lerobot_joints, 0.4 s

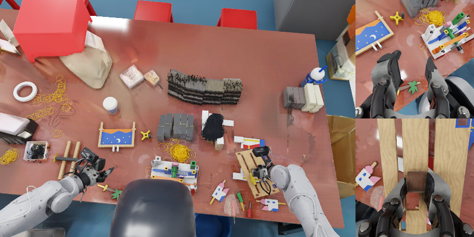R joints -24 -18 5 -79 -2 -13 41, 443 -412 101, 32 29 -90, 32 -93 -18, 28. L joints 43 5 -12 -126 10 -1 1, 367 256 250, 65 -52 -55, -52 -84 18, 35. Camera 58 -50 1396, 44 2 -90, 8 -100 1
{"right_j1.pos": -24.0, "right_j2.pos": -18.4, "right_j3.pos": 5.1, "right_j4.pos": -78.8, "right_j5.pos": -1.7, "right_j6.pos": -13.1, "right_j7.pos": 40.7, "right_grip.pos": 23, "left_j1.pos": 42.5, "left_j2.pos": 4.8, "left_j3.pos": -11.8, "left_j4.pos": -126.1, "left_j5.pos": 9.9, "left_j6.pos": -1.2, "left_j7.pos": 1.2, "left_grip.pos": 29}

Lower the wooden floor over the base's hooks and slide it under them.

{"right_j1.pos": -23.4, "right_j2.pos": -17.9, "right_j3.pos": 5.3, "right_j4.pos": -84.8, "right_j5.pos": -2.3, "right_j6.pos": -14.8, "right_j7.pos": 43.4, "right_grip.pos": 0, "left_j1.pos": 42.5, "left_j2.pos": 4.8, "left_j3.pos": -11.8, "left_j4.pos": -126.1, "left_j5.pos": 9.9, "left_j6.pos": -1.2, "left_j7.pos": 1.2, "left_grip.pos": 30}
